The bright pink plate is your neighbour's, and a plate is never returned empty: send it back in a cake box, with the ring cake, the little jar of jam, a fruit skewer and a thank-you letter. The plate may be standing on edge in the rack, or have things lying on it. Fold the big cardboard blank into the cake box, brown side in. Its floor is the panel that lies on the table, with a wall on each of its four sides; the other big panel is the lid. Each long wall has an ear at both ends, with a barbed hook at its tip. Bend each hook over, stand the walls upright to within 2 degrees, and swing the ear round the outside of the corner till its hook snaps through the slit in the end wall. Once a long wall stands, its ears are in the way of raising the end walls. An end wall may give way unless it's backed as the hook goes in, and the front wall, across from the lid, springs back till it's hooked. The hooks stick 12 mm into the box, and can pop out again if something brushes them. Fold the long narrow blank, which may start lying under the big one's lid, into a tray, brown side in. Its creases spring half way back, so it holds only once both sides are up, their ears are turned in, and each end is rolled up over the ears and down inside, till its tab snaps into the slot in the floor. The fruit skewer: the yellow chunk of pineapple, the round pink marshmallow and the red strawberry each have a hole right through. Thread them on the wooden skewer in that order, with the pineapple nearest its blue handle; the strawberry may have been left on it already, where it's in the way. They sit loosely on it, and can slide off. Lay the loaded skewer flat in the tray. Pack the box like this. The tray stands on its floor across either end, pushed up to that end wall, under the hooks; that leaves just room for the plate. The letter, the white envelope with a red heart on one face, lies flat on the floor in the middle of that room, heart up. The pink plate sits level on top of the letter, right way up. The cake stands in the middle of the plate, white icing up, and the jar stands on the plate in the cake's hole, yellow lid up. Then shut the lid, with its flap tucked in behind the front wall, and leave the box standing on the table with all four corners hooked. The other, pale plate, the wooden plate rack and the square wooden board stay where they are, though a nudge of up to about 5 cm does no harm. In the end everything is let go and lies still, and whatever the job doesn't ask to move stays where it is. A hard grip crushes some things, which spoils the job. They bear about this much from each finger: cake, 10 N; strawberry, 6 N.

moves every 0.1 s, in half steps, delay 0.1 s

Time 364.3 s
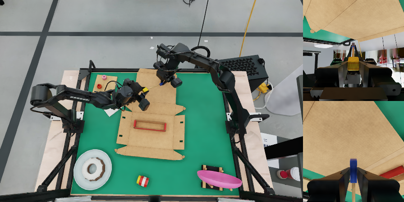C566 R513727378467590473563500422011 L491712362571542557438499578022

R501500502502500499490 L494496496
R503504501 L494500496
R503504501499500498504 L494502496
L494502496
R500500500500500500490 L493502494
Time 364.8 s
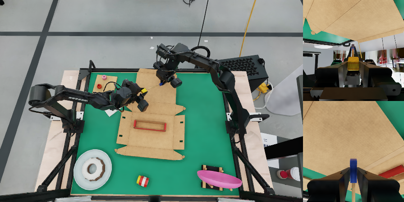C566 R513727378467591473563499422011 L489712361570543557438499578022

L494502496
L493504494
L494502496
L494502496
L493504494
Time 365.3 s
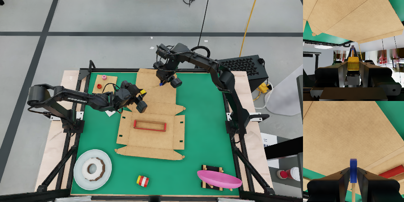C566 R513727378467591473563499422011 L488713360570543557438499578022

L493502494
L497502497
L501500502
L503500503
L505502506
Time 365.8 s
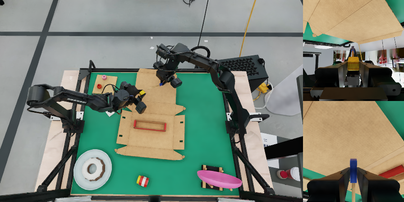C566 R513727378467591473563499422011 L487714359570542557437499578022

L507502506
L505500502
L505500502
L506502504
L507502506
